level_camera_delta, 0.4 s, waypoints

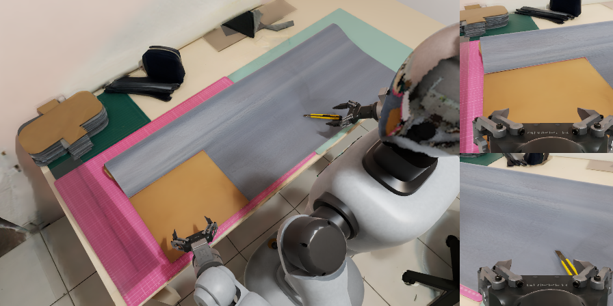R 412 935 741, -71 60 36, 46 2 89, 91. L -131 921 287, -35 58 73, 91 1 42, 102. Camera 1053, 0 86 51, 100 0 0

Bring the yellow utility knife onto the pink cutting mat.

R617529555498462486459
